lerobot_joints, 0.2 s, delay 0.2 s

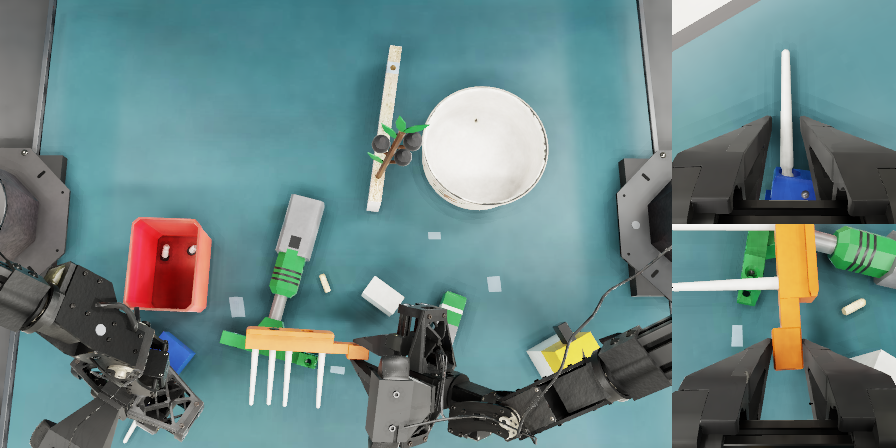R joints 37 20 25 -72 39 95, -167 -22 68, 27 70 -66, 96 -14 24, 18. L joints -32 10 40 -35 45 113, -234 251 16, -35 22 -91, 49 87 2, 17. Camera -158 7 791, 20 0 -98, 1 -100 0
{"right_j1.pos": 37.1, "right_j2.pos": 19.7, "right_j3.pos": 24.6, "right_j4.pos": -72.0, "right_j5.pos": 39.4, "right_j6.pos": 94.6, "right_grip.pos": 28, "left_j1.pos": -31.9, "left_j2.pos": 9.8, "left_j3.pos": 40.0, "left_j4.pos": -34.8, "left_j5.pos": 45.4, "left_j6.pos": 112.6, "left_grip.pos": 27}

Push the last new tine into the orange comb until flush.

{"right_j1.pos": 37.1, "right_j2.pos": 19.7, "right_j3.pos": 24.6, "right_j4.pos": -72.0, "right_j5.pos": 39.4, "right_j6.pos": 94.6, "right_grip.pos": 7, "left_j1.pos": -31.9, "left_j2.pos": 10.0, "left_j3.pos": 40.4, "left_j4.pos": -35.3, "left_j5.pos": 44.8, "left_j6.pos": 112.9, "left_grip.pos": 23}
